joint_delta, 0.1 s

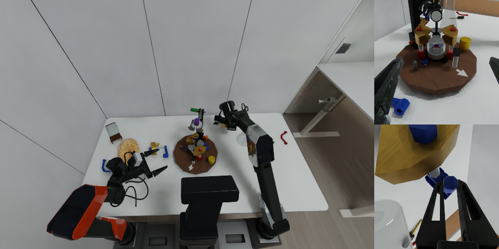R joints 17 137 -125 44 -29 -66, 536 -261 71, 58 -33 -74, 74 -16 65, 14. L joints -12 86 -12 -69 -51 5, 256 146 164, 45 -89 -5, -89 -45 1, 91. Camera -75 21 831, 62 0 -79, -3 -100 -2

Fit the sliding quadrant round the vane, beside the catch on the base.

R500491512486499501486 L500500500500500500501
